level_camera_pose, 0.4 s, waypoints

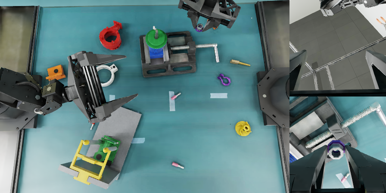R 157 532 342, 1 100 -2, 89 -2 -45, 21. L -45 386 131, 95 -25 20, -28 -33 90, 77. Camera 673, -2 97 23, 100 2 0
R539633335501600498589498455021 L489596283595475520472467590077

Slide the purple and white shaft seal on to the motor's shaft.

R508619330498600498599502483009 L489596283595475520472467590078
